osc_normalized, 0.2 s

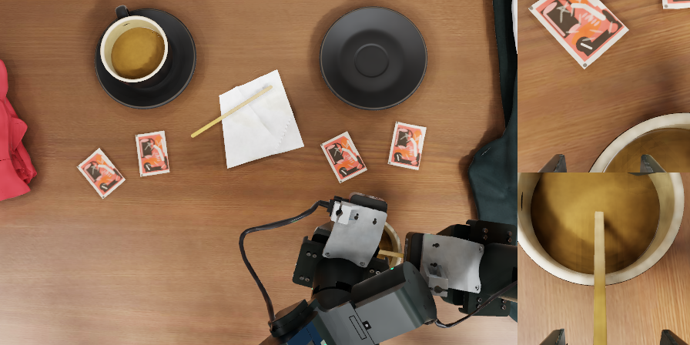R 220 -150 95, 7 47 -88, 99 -11 2, 43. L 252 -39 73, 56 -14 -81, -24 -97 0, 33. Camera 265 32 718, 10 7 -99, 1 -100 -6

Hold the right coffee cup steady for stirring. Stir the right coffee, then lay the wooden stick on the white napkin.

[0.000, 0.006, -0.007, -0.002, 0.005, -0.005, 0.08, 0.003, -0.001, -0.002, -0.006, -0.005, 0.001, 0.25]
